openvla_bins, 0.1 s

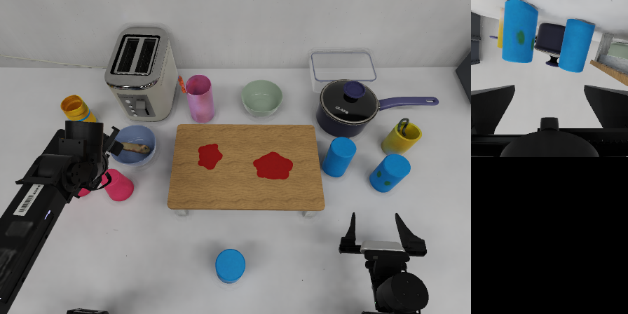R 326 143 684, 12 -81 57, -97 3 24, 88. L -321 5 713, -24 -10 97, -54 84 -4, 47. Camera 789, -1 -47 -88

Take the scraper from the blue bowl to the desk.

128 128 128 128 128 128 255 128 123 132 119 130 116 133
